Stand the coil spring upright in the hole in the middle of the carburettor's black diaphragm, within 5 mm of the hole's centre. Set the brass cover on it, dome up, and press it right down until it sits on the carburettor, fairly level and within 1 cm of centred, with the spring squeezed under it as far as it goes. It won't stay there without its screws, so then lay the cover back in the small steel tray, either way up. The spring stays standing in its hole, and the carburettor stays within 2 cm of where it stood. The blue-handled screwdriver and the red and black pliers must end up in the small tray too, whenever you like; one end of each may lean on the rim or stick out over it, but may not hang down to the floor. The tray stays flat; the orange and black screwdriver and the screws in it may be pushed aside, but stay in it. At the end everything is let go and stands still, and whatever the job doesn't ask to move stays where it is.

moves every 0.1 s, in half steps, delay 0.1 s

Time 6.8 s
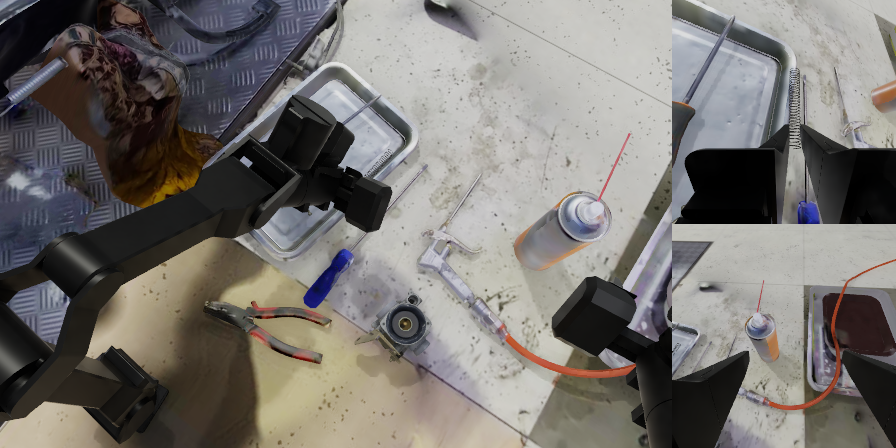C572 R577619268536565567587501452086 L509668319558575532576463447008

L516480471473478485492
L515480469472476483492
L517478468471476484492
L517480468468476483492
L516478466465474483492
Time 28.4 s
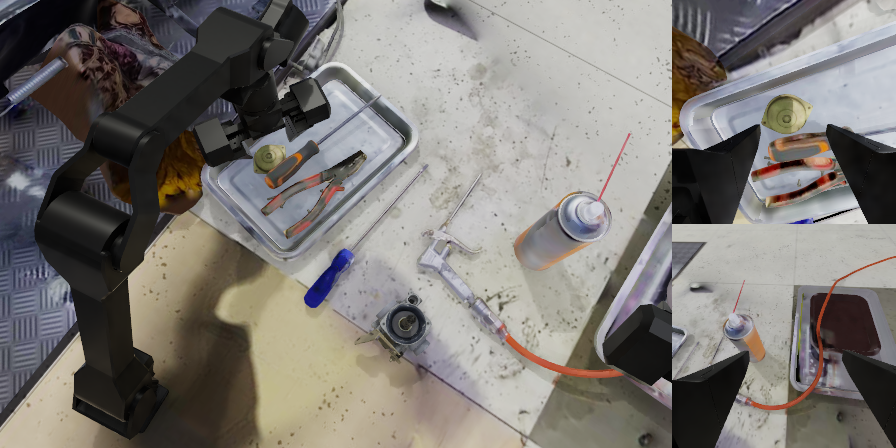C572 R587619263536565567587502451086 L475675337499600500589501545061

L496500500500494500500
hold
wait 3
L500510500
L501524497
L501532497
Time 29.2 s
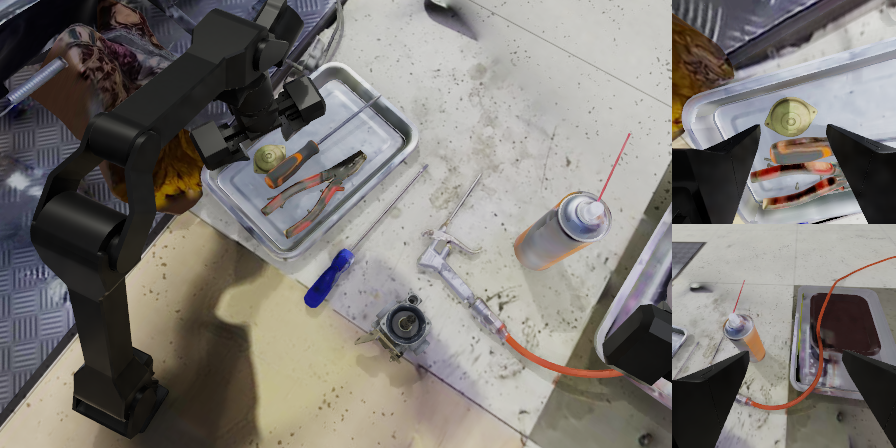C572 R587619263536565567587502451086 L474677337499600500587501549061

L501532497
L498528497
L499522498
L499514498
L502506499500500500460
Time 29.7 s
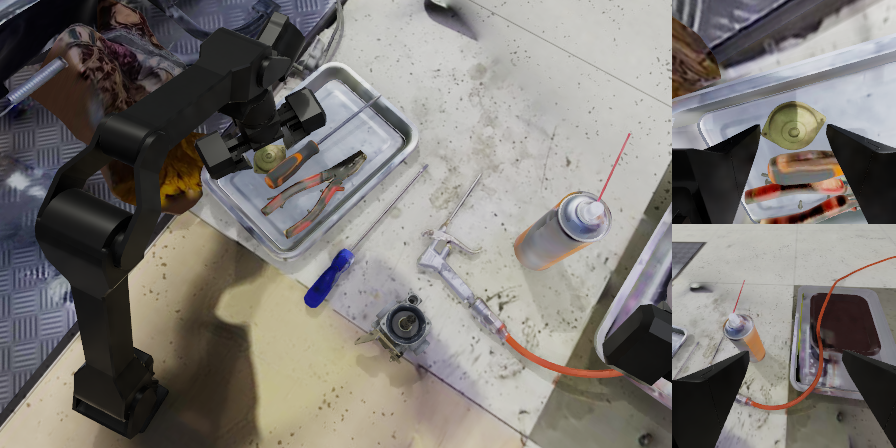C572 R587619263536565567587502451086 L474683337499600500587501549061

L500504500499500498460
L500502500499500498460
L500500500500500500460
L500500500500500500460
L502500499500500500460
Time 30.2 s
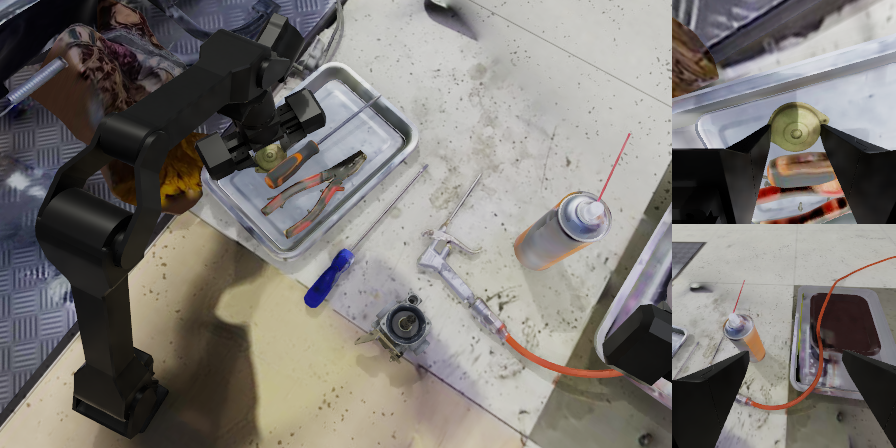C572 R587619263536565567587502451086 L474683337500600500587500549041

L497498502
L494496506
L494488506
L496486505
L497478502
L500470500
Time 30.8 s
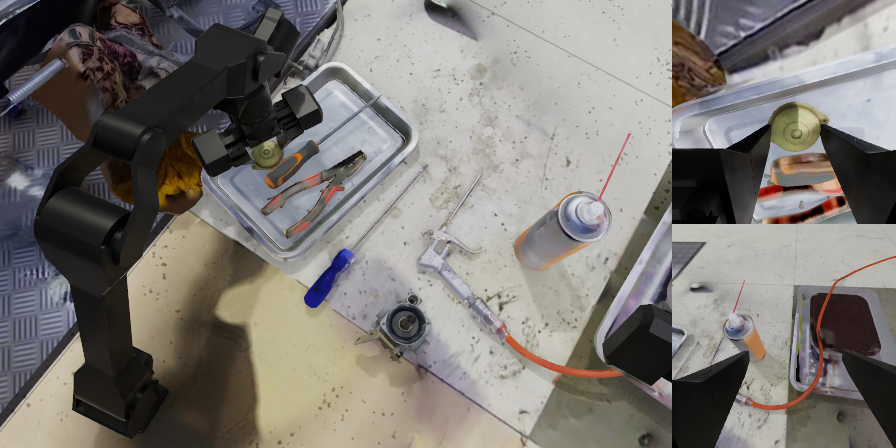C572 R587619263536565567587502451086 L473681338499600499587501549041

L500468500
L500470500
L500468500
L499468498
L500480500
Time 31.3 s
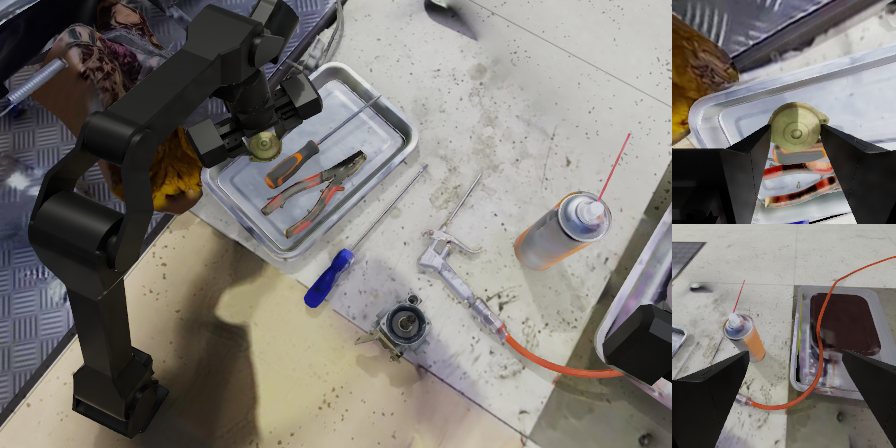C572 R587619263536565567587502451086 L473674338499600500587501549041

L500492500
hold
hold
L511496496500504500490
L541484479502512499490
L582468454502522499490
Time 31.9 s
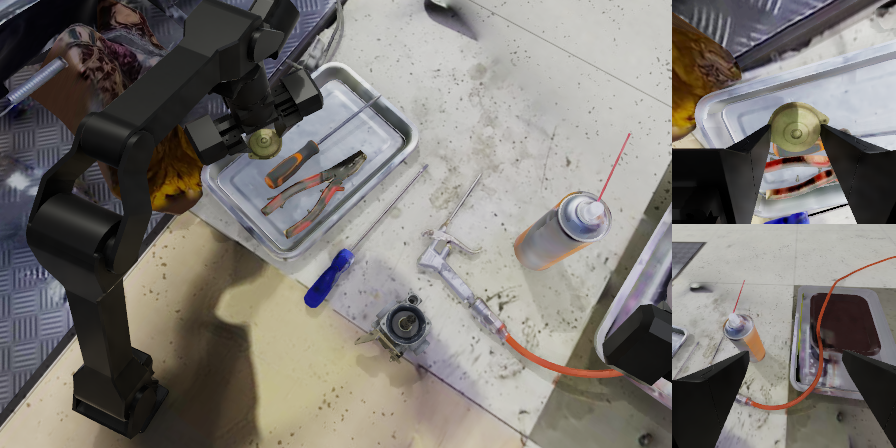C572 R587619263536565567587502451086 L474671337499600500588501548041

L614454425502532499490
L631442398503540498490
L634436371503546496490
L627432350503548496490
L610432336503548496490
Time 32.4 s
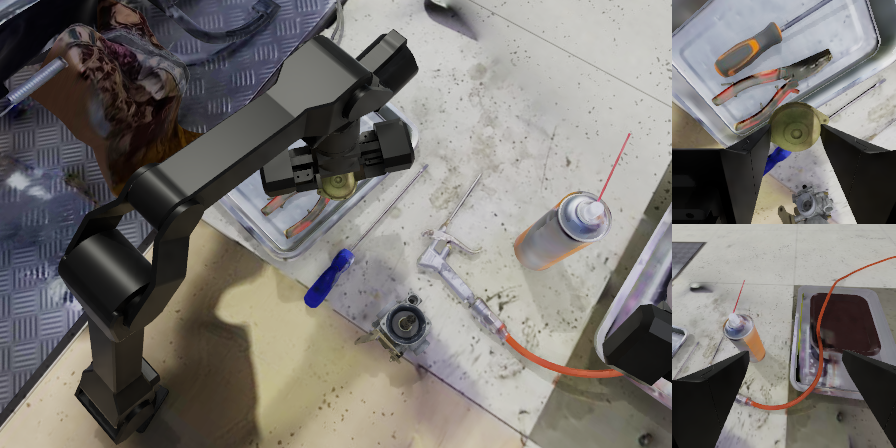C572 R587619263536565567587502451086 L507657309502600502599498512041

L587434331501546497490
L562440340501542497490
L538450362501536497490
L521462394501528497490
L510478435500516500490
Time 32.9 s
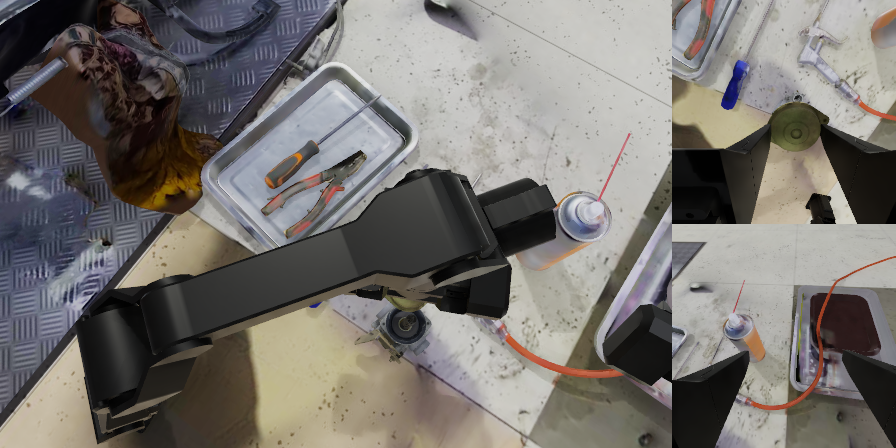C572 R587619263536565567587502451086 L522644275504600502598496480041

L502490474
L500496496
hold
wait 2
L501512502499500503490
L501524502498500505490
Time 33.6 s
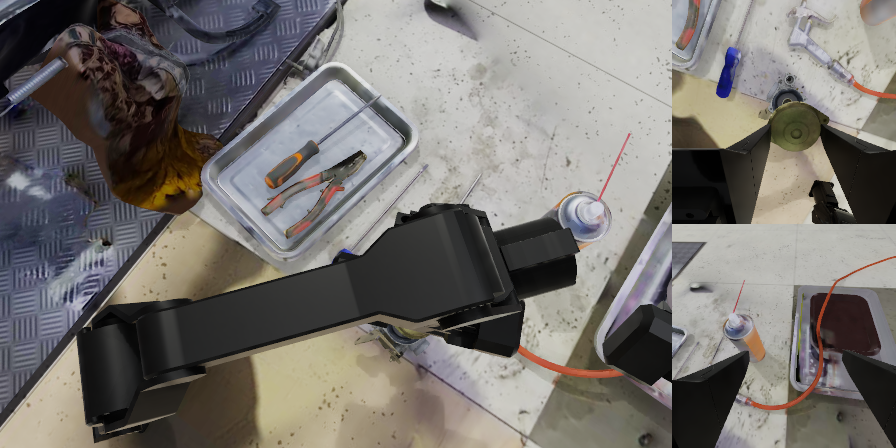C572 R587619263536565567587502451086 L523642269504600501597496475041

L499532503498500508490
L501530502499500507490
L500528500
L500530500
L500530500
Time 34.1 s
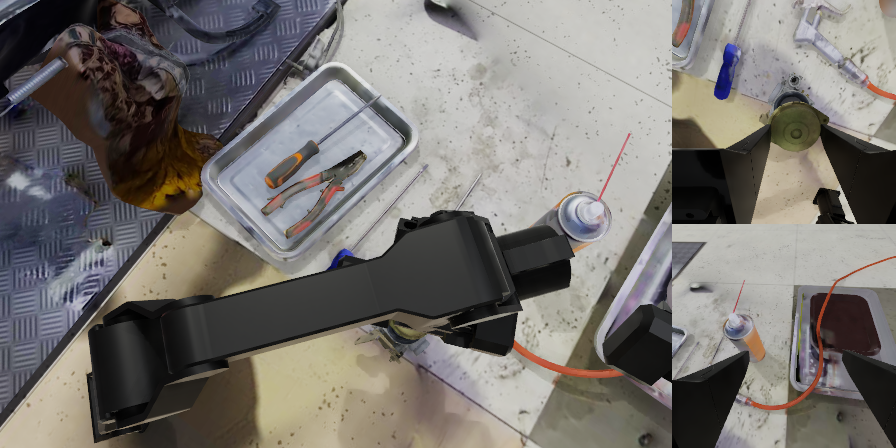C572 R587619263536565567587502451086 L523649269500600501597501475041

L500526500
L500522500
L500520500
L500518500
L500516500
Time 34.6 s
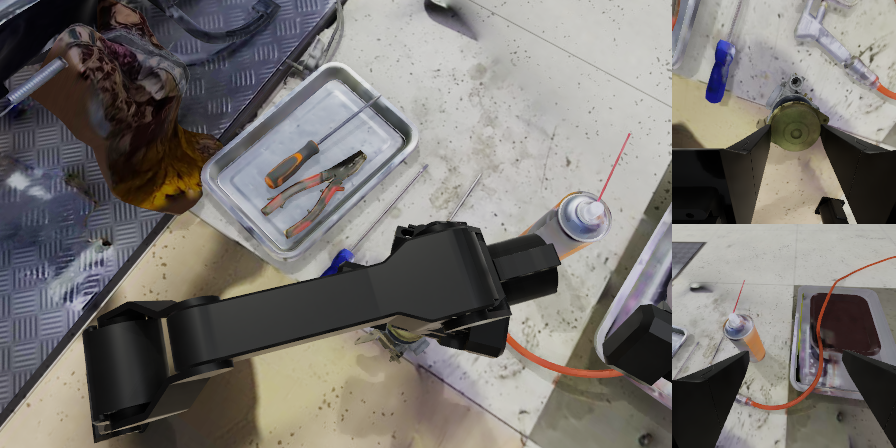C572 R587619263536565567587502451086 L523655269500600501597500475041

L500514500
L500514500
L500514500
L500512500
L500510500
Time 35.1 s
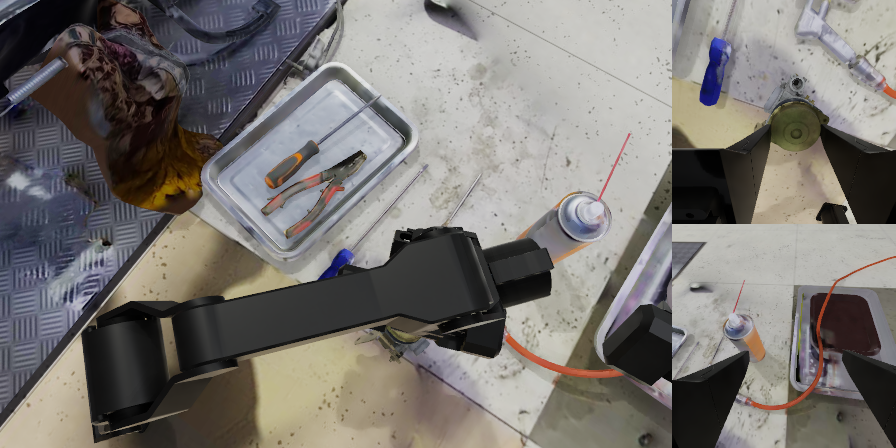C572 R587619263536565567587502451086 L523658269500600501597500475041

L500506500
L500508500
L500508500
L500510500
L500510500
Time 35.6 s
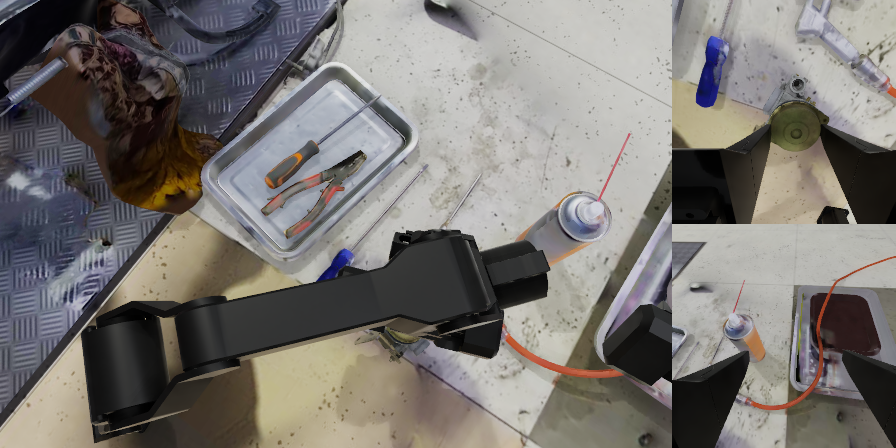C572 R587619263536565567587502451086 L523660269500600501597500475041

L500510500
L500510500
L500510500
L499510498
L499508498
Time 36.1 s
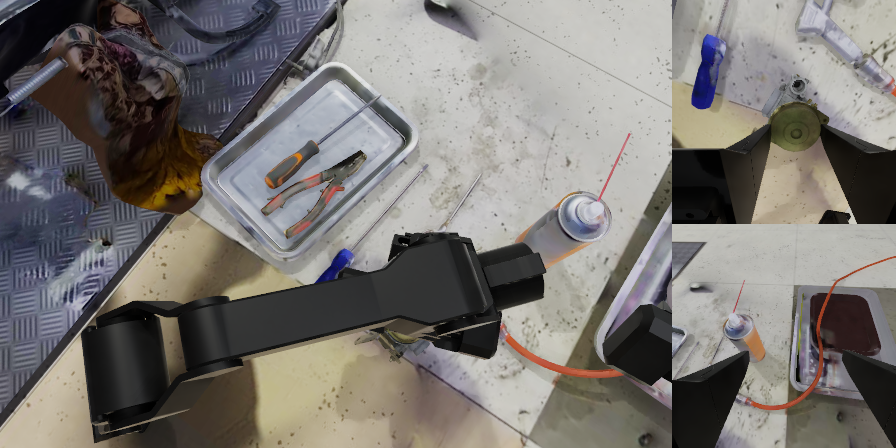C572 R587619263536565567587502451086 L523662269500600501597500475041

L498506501
L498504501
L498506501
L499506498
L499506498
L498504501
L498506501
L500504500
L499506498
L499506498
L498504501
L498504501
L499504498
L502480499500500500490
L503422501500500496490
L497374499502500492490
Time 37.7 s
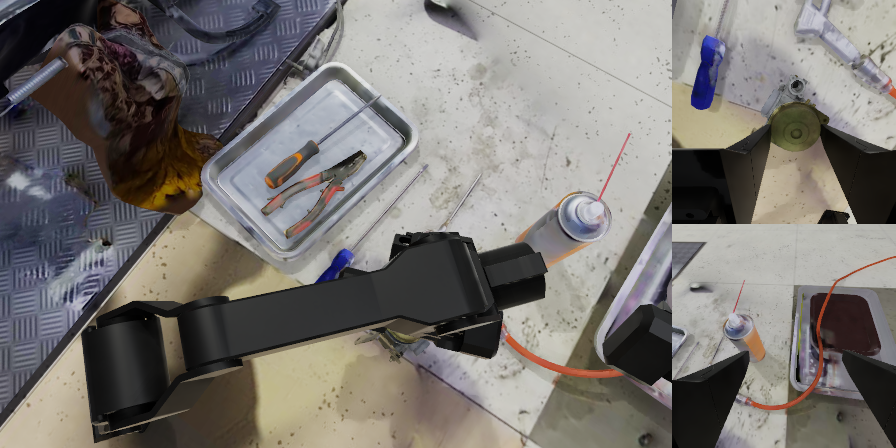C572 R587619263536565567587502451086 L524660270501600501597499475041

L490388499502500492490
L493446499
L497492499
hold
hold
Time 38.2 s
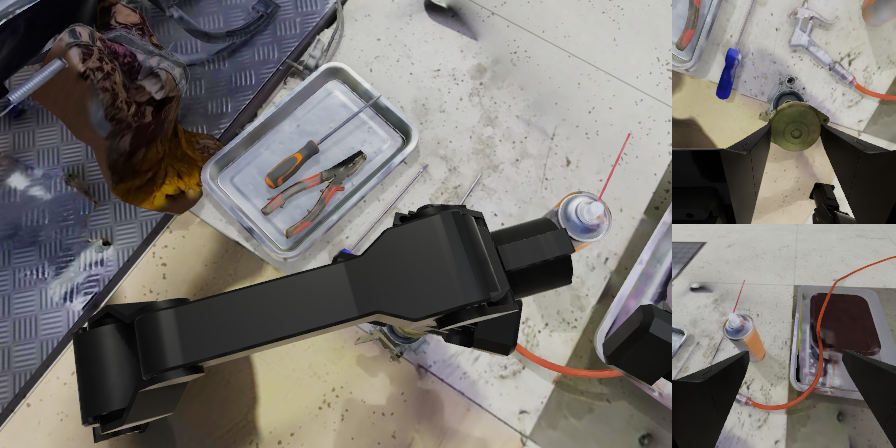C572 R587619263536565567587502451086 L522643269505600502597496475041

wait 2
L501502511500498500490
L503512542500490500490
L500526587498478501490
L491540628499468503490
L475550658499460503490
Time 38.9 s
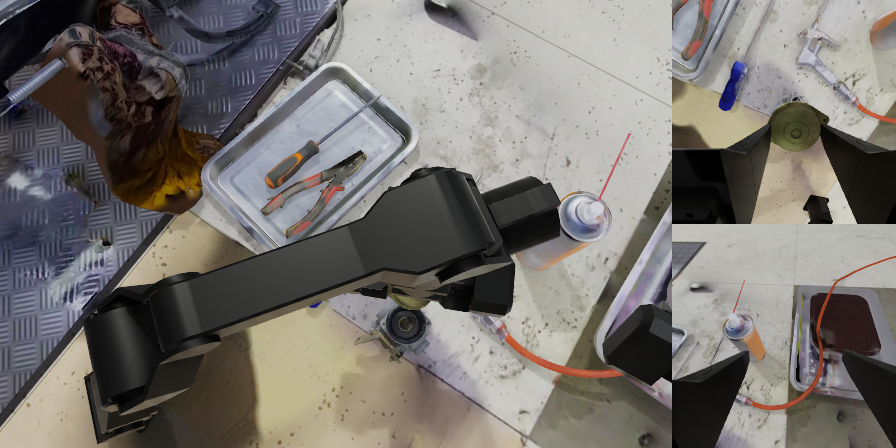C572 R587619263536565567587502451086 L522647281504600502599496486041

L455560678499454503490
L430564687499452503490
L406568685499452503490
L391568670499454503490
L384564646498456501490
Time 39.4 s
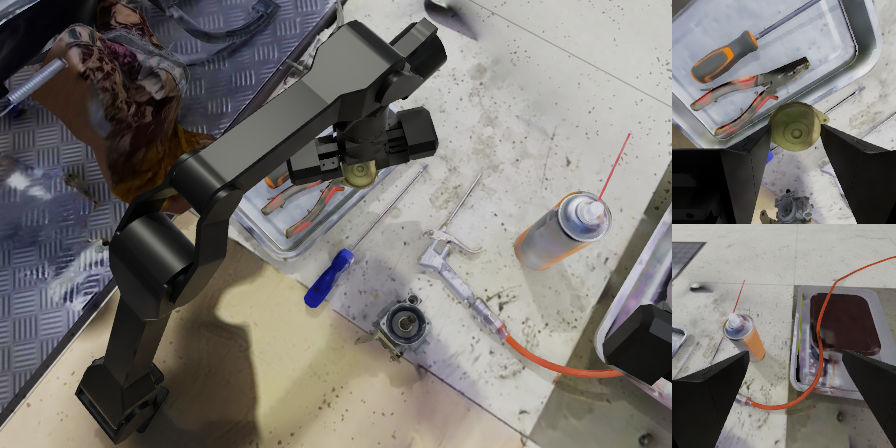C572 R587619263536565567587502451086 L505663326500600501597499526041

L390554616498464501490
L409544583498472501490
L442526548498484501490
L480510518500494500490
hold
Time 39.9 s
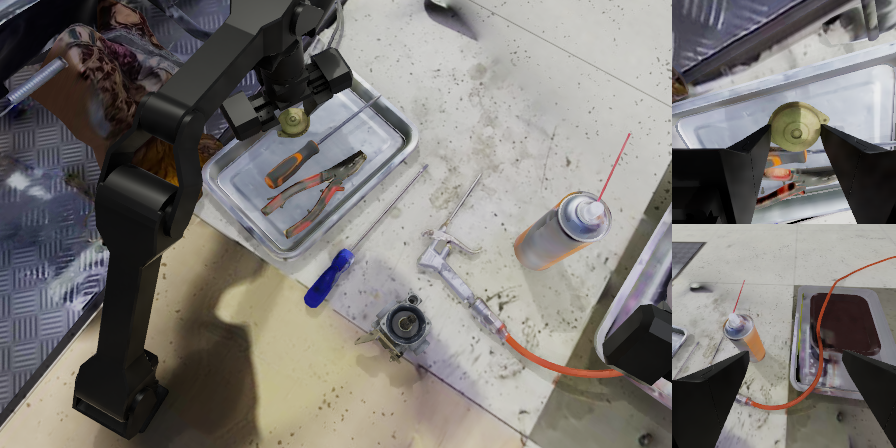C572 R587619263536565567587502451086 L483674348499600500587501549041

hold
hold
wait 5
L500512500
L500524500
L500530500
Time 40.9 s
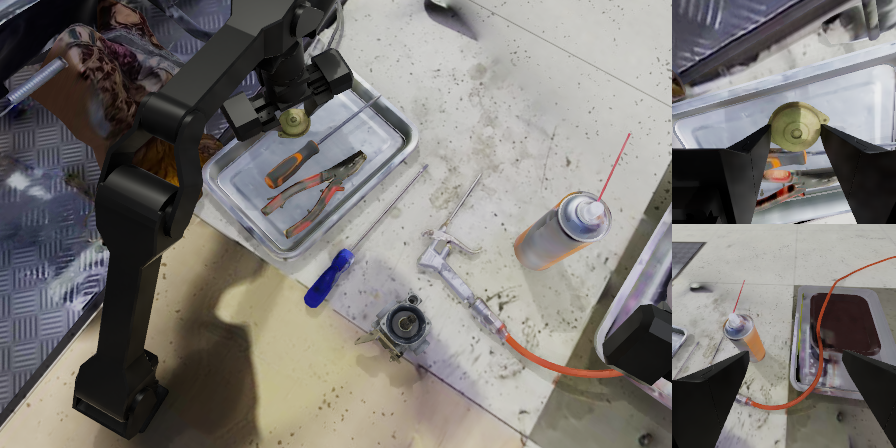C572 R587619263536565567587502451086 L483675348499600500587501549041

L501530502
L501530502
L500524500
L500518500
L500512500
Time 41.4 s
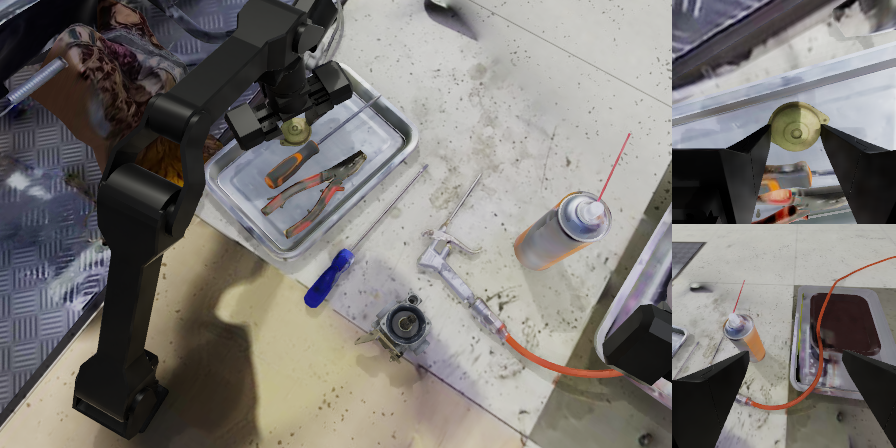C572 R587619263536565567587502451086 L483682348499600500587501549041

L500506500500500500515
L500502500498500501515
L500502500498500501515
hold
hold
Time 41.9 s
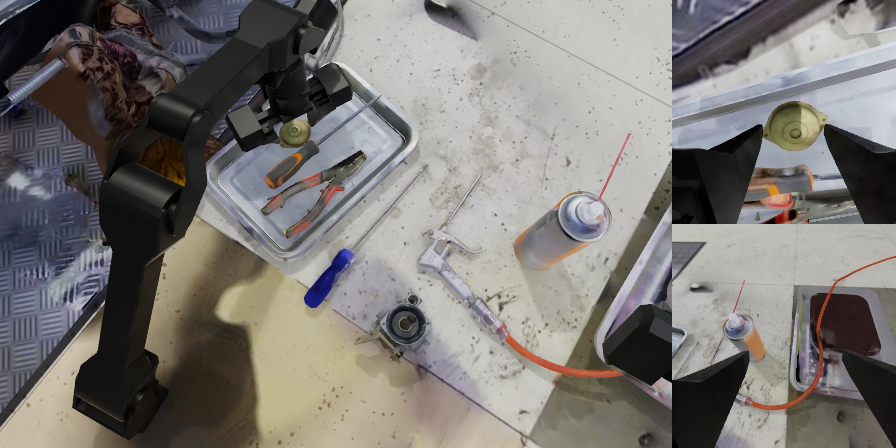C572 R587619263536565567587502451086 L483683348499600500587501549057

hold
hold
L499488498
L500476500
L500470500
L500468500
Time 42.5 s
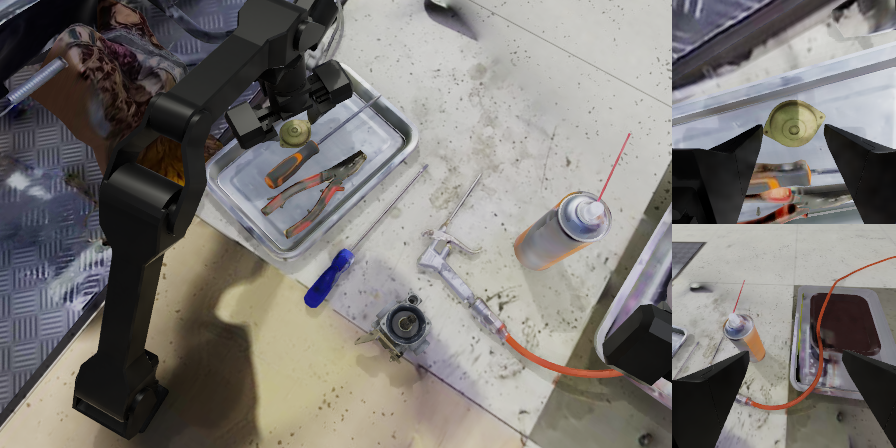C572 R587619263536565567587502451086 L483681348499600499587501549057

L500468500502500499484
L500468500502500499484
L500470500
L500476500500500500505
L500488500
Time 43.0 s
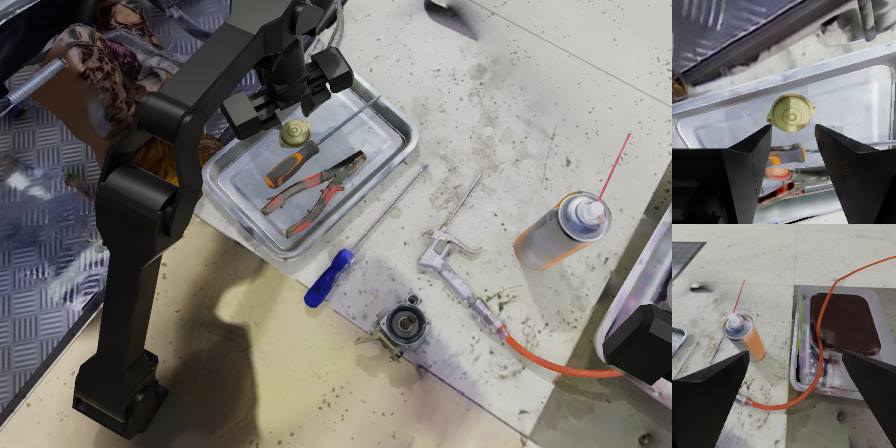C572 R587619263536565567587502451086 L483673348499600500587501549040

L500496500
L499500498
hold
hold
hold
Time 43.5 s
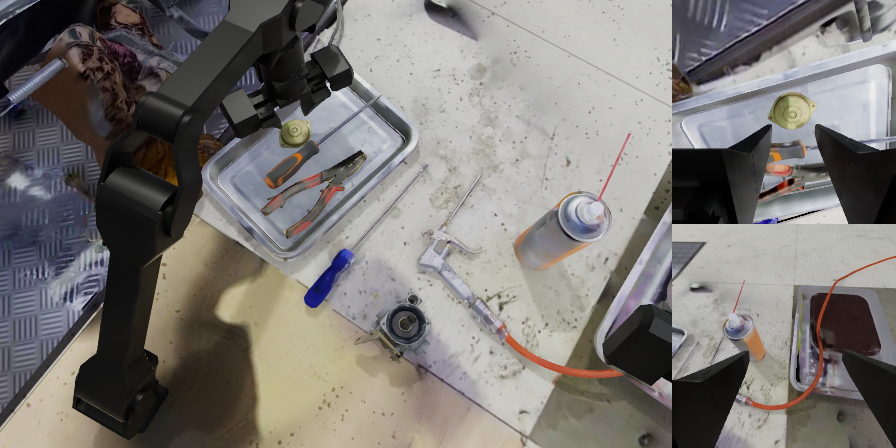C572 R587619263536565567587502451086 L483672348499600500587501549040

hold
L506498494500506500500
L523498476499520498500
L543498446499540494500
L560498419498560492500
L566500397500574491500
